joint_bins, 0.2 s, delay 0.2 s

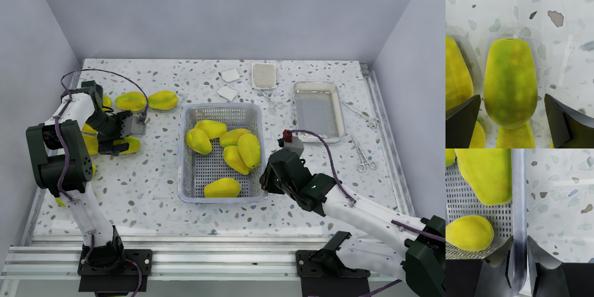R joints 44 63 33 -19 15 44, 222 -119 96, 65 26 -71, 2 -94 -33, 14. L joints 10 112 81 -59 20 101, 366 345 51, 8 -34 -94, -100 -1 -8, 76. Camera -159 7 962, 49 0 -87, 1 -100 0

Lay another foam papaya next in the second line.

128 128 128 128 128 128 0 117 121 128 128 128 97 254
